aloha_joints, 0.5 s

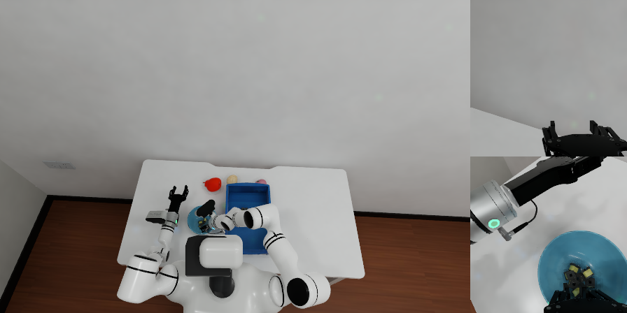R joints 103 121 -24 53 -30 2 5, 321 140 73, 18 43 -89, 77 -62 -14, 21. L joints -14 -120 118 19 -33 60 -27, 473 277 153, 100 -7 -6, -4 -93 36, 62. Camera -112 -36 1417, 53 4 -84, 8 -100 1
[-0.243, -2.089, 2.058, 0.324, -0.571, 1.054, -0.473, 1.00, 1.803, 2.106, -0.424, 0.919, -0.521, 0.042, 0.083, 0.34]

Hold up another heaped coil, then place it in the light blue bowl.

[-0.243, -2.089, 2.058, 0.324, -0.571, 1.054, -0.473, 1.00, 1.823, 1.760, -0.399, 1.262, -0.627, 0.080, -0.021, 0.42]
